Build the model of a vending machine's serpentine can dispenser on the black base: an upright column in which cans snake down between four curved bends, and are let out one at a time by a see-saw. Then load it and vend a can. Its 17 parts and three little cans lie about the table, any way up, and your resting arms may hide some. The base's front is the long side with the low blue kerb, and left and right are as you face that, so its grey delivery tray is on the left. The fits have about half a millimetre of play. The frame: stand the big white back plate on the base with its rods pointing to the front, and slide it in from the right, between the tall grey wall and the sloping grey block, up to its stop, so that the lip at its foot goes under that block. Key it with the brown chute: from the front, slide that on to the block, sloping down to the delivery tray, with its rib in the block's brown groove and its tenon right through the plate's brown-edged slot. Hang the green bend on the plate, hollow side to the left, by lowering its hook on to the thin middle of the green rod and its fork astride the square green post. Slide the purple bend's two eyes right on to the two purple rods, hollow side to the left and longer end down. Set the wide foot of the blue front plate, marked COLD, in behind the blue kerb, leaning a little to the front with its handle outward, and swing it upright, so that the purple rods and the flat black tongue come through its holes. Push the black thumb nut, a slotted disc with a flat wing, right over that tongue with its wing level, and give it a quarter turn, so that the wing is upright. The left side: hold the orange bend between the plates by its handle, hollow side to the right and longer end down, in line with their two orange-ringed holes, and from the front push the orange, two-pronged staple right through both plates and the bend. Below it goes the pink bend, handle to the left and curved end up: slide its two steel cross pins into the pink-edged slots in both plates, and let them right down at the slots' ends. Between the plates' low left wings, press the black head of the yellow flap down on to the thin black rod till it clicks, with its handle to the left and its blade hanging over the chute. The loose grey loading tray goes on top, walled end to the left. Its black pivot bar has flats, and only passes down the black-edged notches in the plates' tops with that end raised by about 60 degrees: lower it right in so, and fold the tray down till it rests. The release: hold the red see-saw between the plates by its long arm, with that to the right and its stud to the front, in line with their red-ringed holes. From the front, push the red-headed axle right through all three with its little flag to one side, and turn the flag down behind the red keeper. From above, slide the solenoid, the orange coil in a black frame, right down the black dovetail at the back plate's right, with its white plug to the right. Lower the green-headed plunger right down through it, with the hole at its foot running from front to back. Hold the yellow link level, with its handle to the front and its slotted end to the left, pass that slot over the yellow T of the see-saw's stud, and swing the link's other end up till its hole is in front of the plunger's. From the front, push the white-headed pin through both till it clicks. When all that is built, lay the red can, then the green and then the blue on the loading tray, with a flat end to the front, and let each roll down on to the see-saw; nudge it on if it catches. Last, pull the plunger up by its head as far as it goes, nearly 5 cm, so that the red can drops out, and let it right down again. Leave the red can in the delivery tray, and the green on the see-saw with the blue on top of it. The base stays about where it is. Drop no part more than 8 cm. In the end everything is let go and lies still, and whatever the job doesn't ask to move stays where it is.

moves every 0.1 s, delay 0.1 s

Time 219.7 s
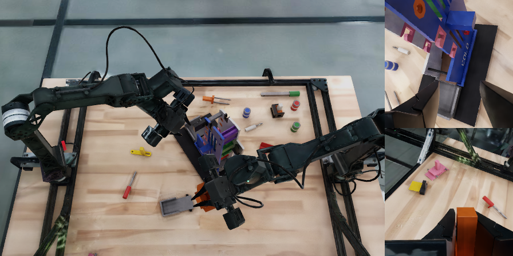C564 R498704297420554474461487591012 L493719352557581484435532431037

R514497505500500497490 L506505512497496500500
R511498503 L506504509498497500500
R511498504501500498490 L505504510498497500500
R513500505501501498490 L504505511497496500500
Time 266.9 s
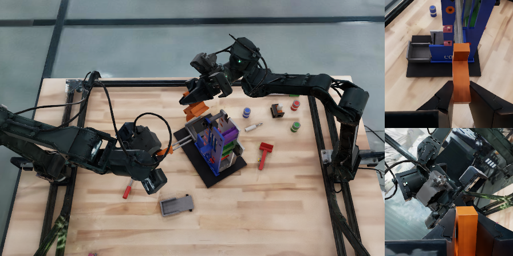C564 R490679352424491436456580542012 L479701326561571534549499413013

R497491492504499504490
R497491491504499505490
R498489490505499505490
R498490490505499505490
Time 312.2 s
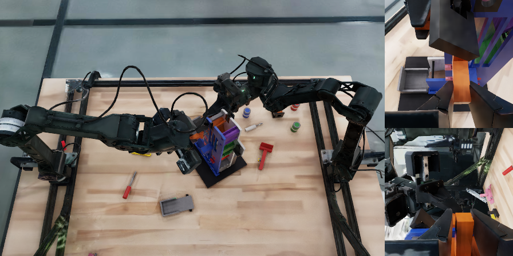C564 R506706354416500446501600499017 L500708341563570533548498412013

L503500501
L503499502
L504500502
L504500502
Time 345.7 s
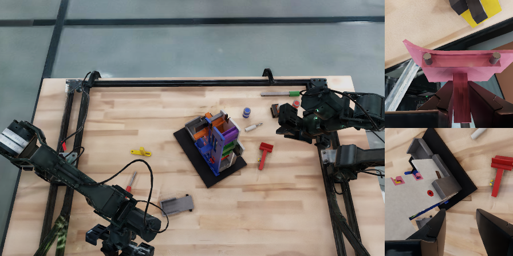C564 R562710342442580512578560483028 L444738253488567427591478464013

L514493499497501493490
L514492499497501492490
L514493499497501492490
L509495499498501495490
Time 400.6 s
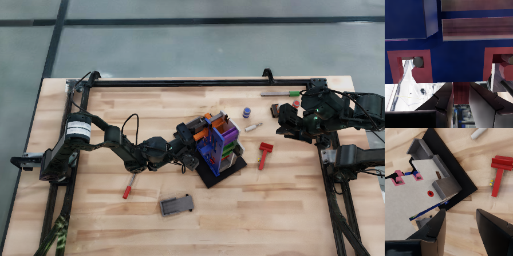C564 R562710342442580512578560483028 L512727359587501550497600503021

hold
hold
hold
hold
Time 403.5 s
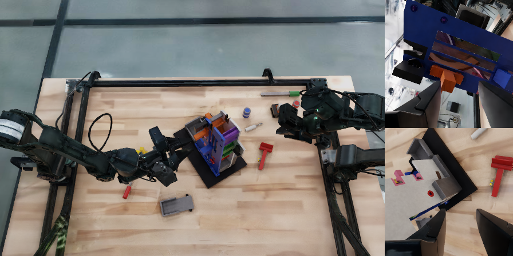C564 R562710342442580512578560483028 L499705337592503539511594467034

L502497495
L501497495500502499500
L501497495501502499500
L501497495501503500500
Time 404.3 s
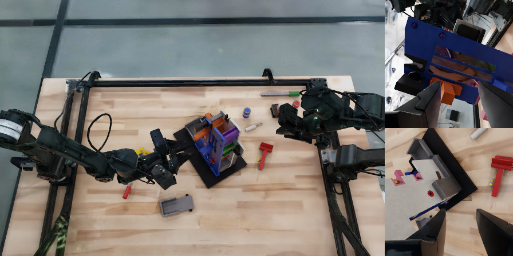C564 R562710342442580512578560483028 L500704334594503534509594467034

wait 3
L501501498
L503505492499503503500
L505510483498507506500
L507516474498511508500
L507521466497514510500
L506525460495516513500
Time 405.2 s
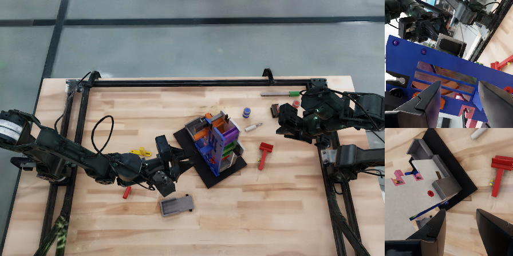C564 R562710342442580512578560483028 L502709326596511524498593465034

L502531454494518517500
L497533449493520519500
L489536447493520521500
L482537447492519523500
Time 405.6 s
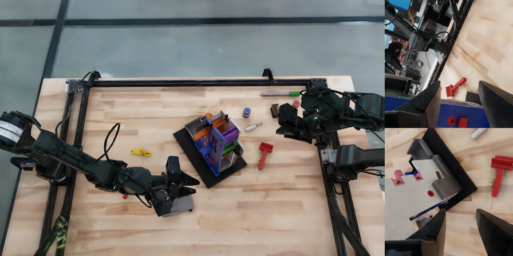C564 R562710342442580512578560483028 L502722306594535497467586461034

L474536448492518525500
L467534449491518527500
L460532453492516528500
L455528458492514528500
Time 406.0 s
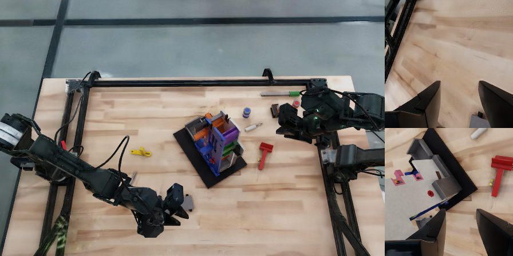C564 R562710342442580512578560483028 L490736285572563470431562464034

L452523464493512528500
L452518470495510527500
L452514475496509526500
L456509481497506523500
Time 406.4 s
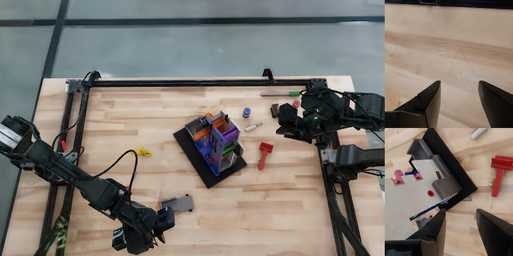C564 R562710342442580512578560483028 L471745270539580455408528472034

L460506485498505520500
L467503489498504517500
L476501492499503513500
L486501496500501508500
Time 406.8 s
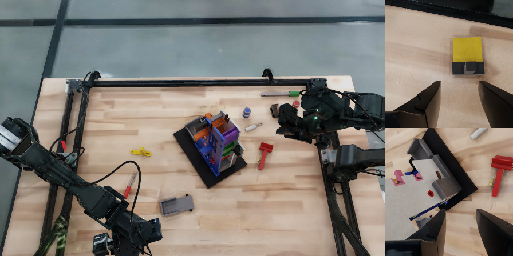C564 R562710342442580512578560483028 L455747264513586450403502478034

L495501498
L499500500
hold
hold
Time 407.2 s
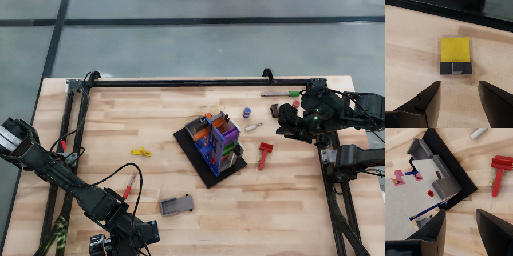C564 R562710342442580512578560483028 L453747264509586450402498478034

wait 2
L500505497
L501508495
L501510495
L501510496500500499500
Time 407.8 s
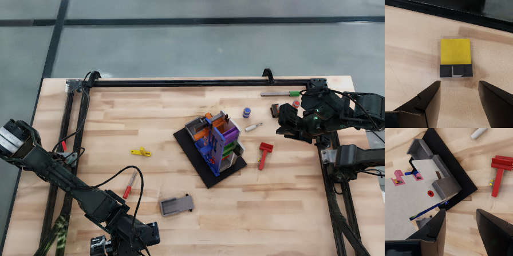C564 R562710342442580512578560483028 L453749262509586450402498478034

L501508496
L501507496
L501507497
L500507498
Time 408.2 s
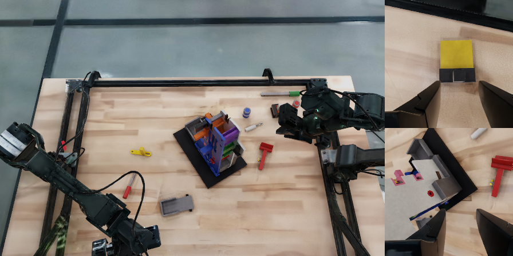C564 R562710342442580512578560483028 L453752261510586450402499478034

L500506498
L500505497
L501505498
L501505498
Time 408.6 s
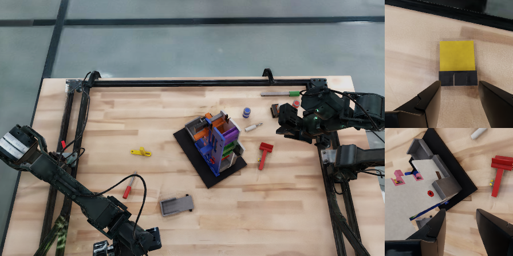C564 R562710342442580512578560483028 L454754260510586450402499478034

L500505498
L500504498
L500504498
L501504498
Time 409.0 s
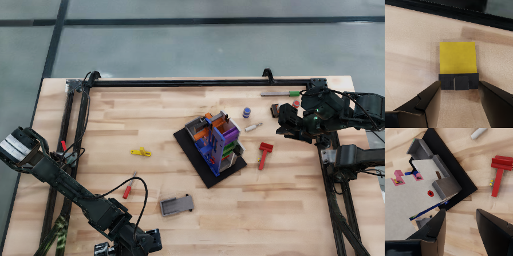C564 R562710342442580512578560483028 L454755259510586450402499478034

L501505498
L500505498
L501504497
L500503498
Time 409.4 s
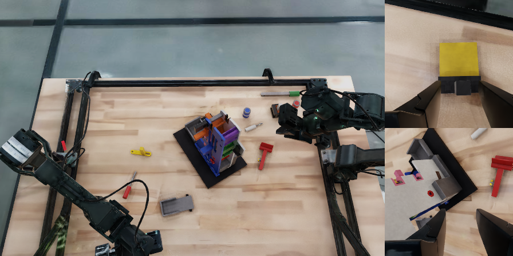C564 R562710342442580512578560483028 L454757258510586450402499478034

L500502499500500500466
L500501500499500500466
L500501500500500500479
L499501500500500500491
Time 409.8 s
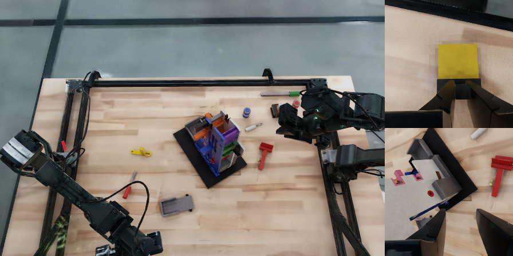C564 R562710342442580512578560483028 L454758257510586449402499478011

L499501501500499500491
L500501501500500500491
hold
hold
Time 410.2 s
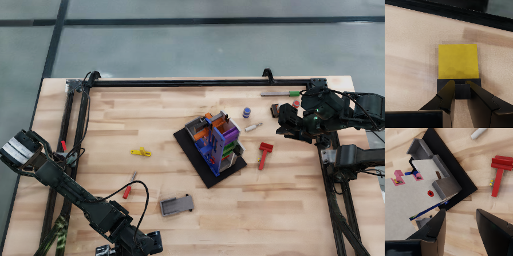C564 R562710342442580512578560483028 L454758258511586449402499478011

hold
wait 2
L499492500
L500483500
L505476501499496502491
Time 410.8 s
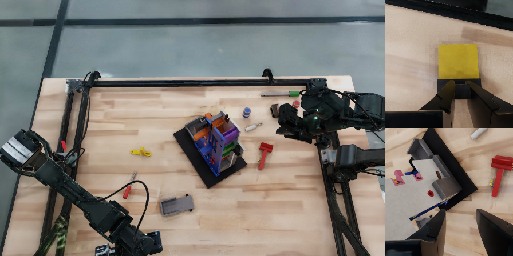C564 R562710342442580512578560483028 L454756258510586450402498478011

L510473502498493504491
L513481504497490506491
L514490504496489506491
L514495504496489506491
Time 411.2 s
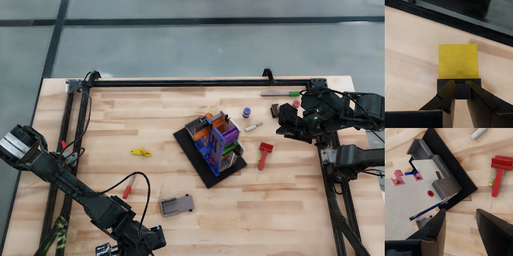C564 R562710342442580512578560483028 L458749259510585449405492468011

L514494504496489506491
L514494504497490506491
L514495504497490506490
L509496502498493503491
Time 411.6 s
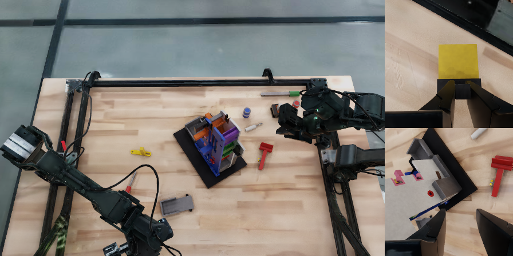C564 R562710342442580512578560483028 L463747261511584447413482455011

L509496502497494503491
L511495503496492505491
L515494505496490506491
L510495503497493504491
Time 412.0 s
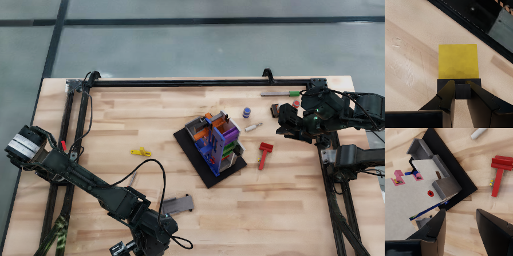C564 R562710342442580512578560483028 L467746263511583445420475446011

L510496503497493503491
L512495504497492504491
L514494505496490505491
L510495504497493504490
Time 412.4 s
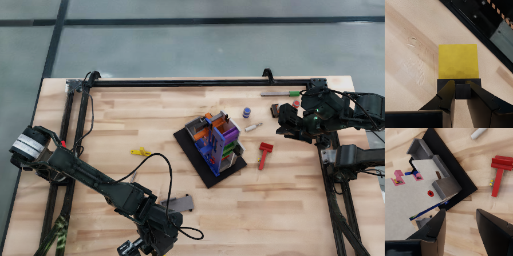C564 R562710342442580512578560483028 L471745264513581443428468438011

L510496504497493504491
L512495505497492505490
L514495506496491505490
L511495505497493504490
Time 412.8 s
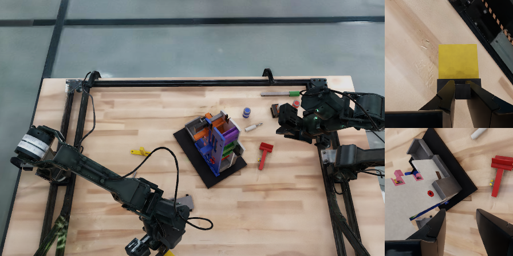C564 R562710342442580512578560483028 L475744266514580442438461432011

L510495506497493504490
L511495507497492504491
L513495507496491505490
L511495506497492504490
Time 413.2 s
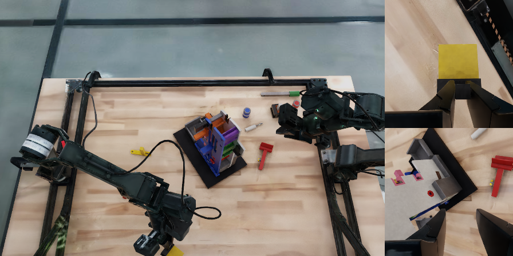C564 R562710342442580512578560483028 L480743269515579440448455427011

L510496507497493504491
L511495508497492504491
L511495509497491505490
L509495508497493505490
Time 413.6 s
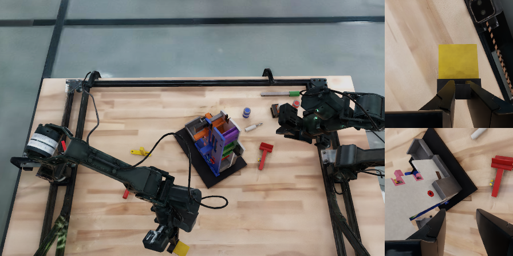C564 R562710342442580512578560483028 L484742272517577439460449424011

L509495508497493504491
L510495509497493504490
L511494510497492505491
L511494509497492504490
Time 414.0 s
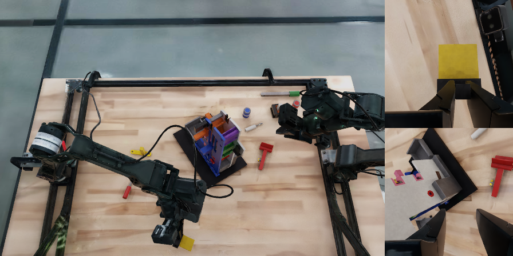C564 R562710342442580512578560483028 L487740276518576438472444422011

L509494509497492504491
L509493510497493504490
L509492511497493503490
L510492511497493503491
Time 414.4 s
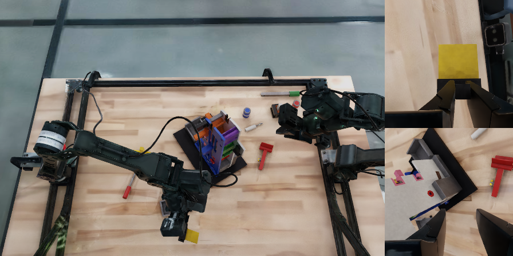C564 R562710342442580512578560483028 L491738280520575437484439422011

L508493508497494503491
L513482515495491502490
L520471524493486502490
L521457527493486498491
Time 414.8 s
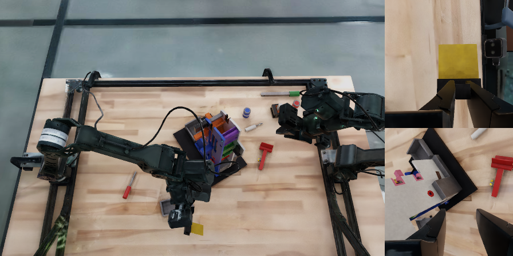C564 R562710342442580512578560483028 L495734285525573436496435424011

L517450523494490493490
L511445518496494489490
L508444515496495488491
L504444514496496488490
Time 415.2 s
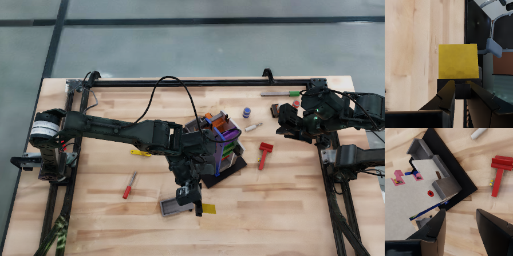C564 R562710342442580512578560483028 L502715294540565435500430429011

L501444515496497488491
L499444518496496489491
L498444520495496490490
L497449526493493495490
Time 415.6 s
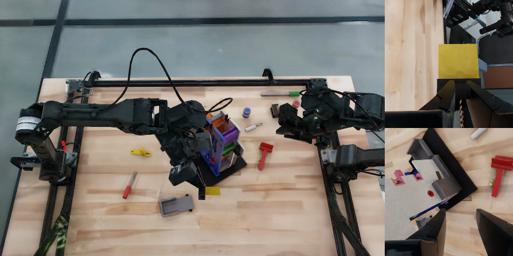C564 R562710342442580512578560483028 L504693301553554435493426433011

L497451530490491498491
L498471520493494499491
L499489506
L499498498
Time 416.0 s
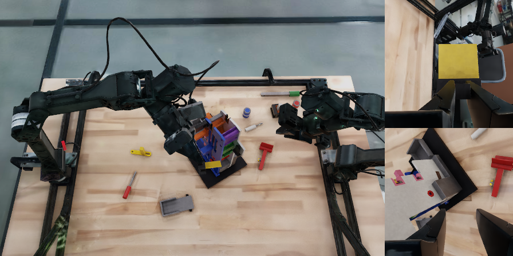C564 R562710342442580512578560483028 L503678310561546435497420440011

hold
hold
hold
L500496505499499501491
L500493510497497502490
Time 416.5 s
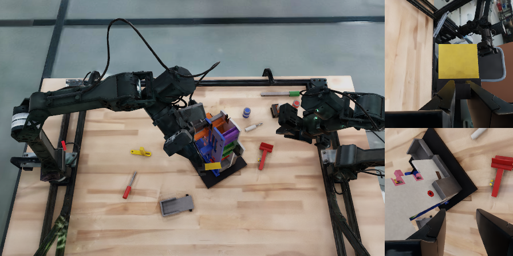C564 R562710342442580512578560483028 L503678310560546435497420440011

L500492513495496503491
L500494514495495504491
L500494514495495504490
L500495511496497503490
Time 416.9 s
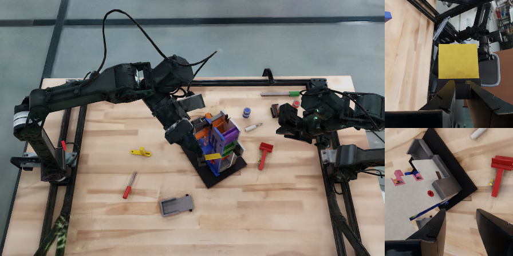C564 R562710342442580512578560483028 L503675315562545436503417445011

L501496511495497503491
L501498512495496504491
L501498514495495505491
L500498515494495506491
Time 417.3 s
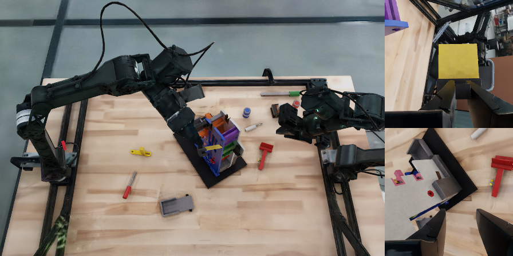C564 R562710342442580512578560483028 L504673320564544437510414451011

L500500510496496504491
L501500511496496504491
L501502512494496505491
L500502516493494506491
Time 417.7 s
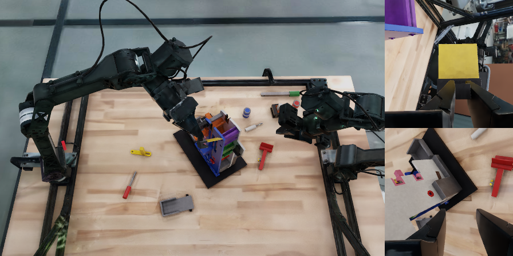C564 R562710342442580512578560483028 L504673324565544438518412457011

L500502514494495506491
L500502514494495506491
L500502514494495506491
L500503515494495506491
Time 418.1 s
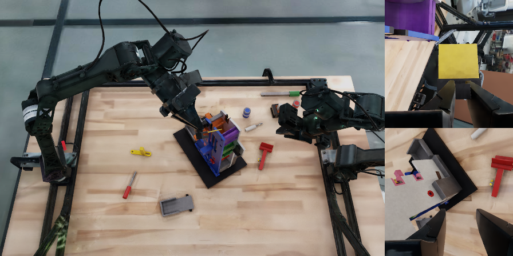C564 R562710342442580512578560483028 L504674330566544439528410467011

L500503513494495506491
L500503513494495506491
L500503514493495506491
L499504515493495507491
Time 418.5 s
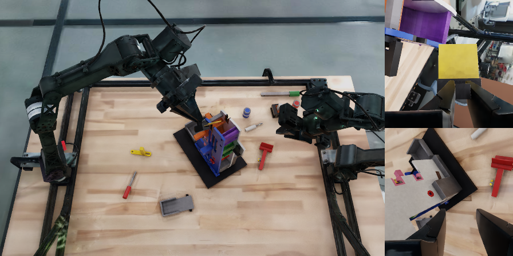C564 R562710342442580512578560483028 L503675336567544440538410477011

L499504513494495506491
L499503512494495506491
L500504514493495506491
L499504515493495506491
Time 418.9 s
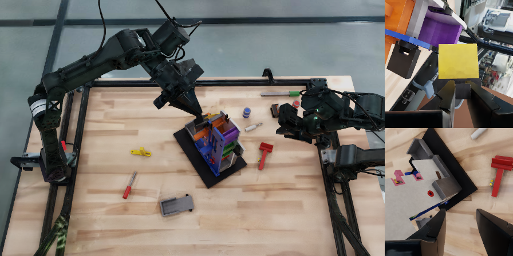C564 R562710342442580512578560483028 L503676341567544441547412488011

L499503513494495505491
L499504512494495505491
L499505513493495506491
L499506514493495507491
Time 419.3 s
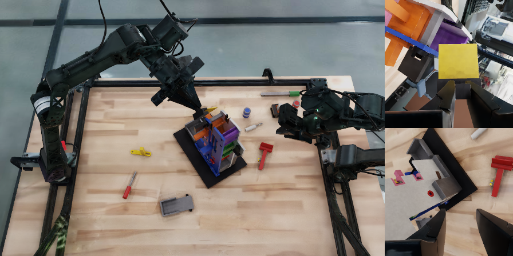C564 R562710342442580512578560483028 L503677346568544441554416499011

L499504512494495506491
L499505511494495505491
L499507512493495506491
L499507514493495506491
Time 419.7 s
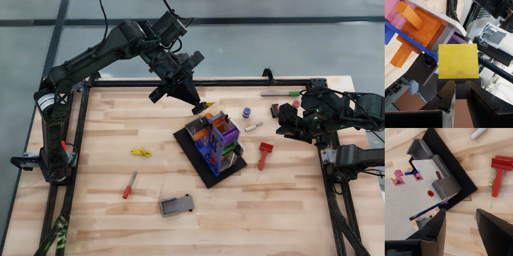C564 R562710342442580512578560483028 L502679351569544442560421510011

L499506512494496505491
L500507511494496505491
L500508511493495506490
L500510512493495507491
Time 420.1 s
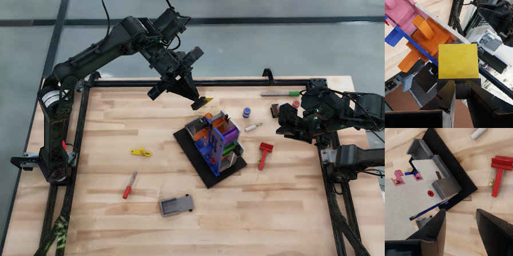C564 R562710342442580512578560483028 L502682356569544443565427521011

L499509511493496506491
L500510510494496506490
L501511510494496506491
L501512510493496506491
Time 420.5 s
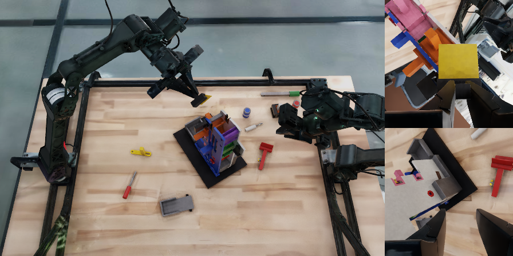C564 R562710342442580512578560483028 L502686360569545443569435532011

L501512510494496506490
L500507507496497504491
L501508505496498504491
L501511505495498505491
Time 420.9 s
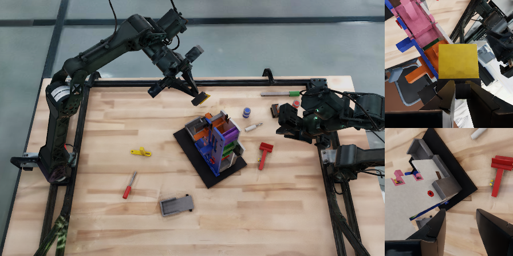C564 R562710342442580512578560483028 L502690364568546443572442539011

L502514507494497506491
L502514508494497505491
L502513508495497505491
L501513506496497505491
